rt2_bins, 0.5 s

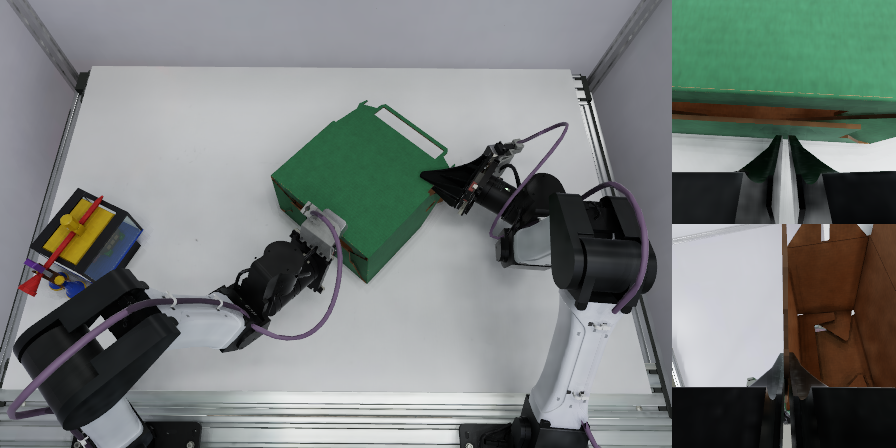R 438 -173 116, 56 83 1, -14 11 -98, 3. L 319 4 41, 71 -57 -42, -63 -78 0, 0. Camera 1 -7 860, 42 0 -91, 1 -100 0

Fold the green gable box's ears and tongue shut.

0 129 128 129 128 127 129 255 129 127 129 128 128 128 255
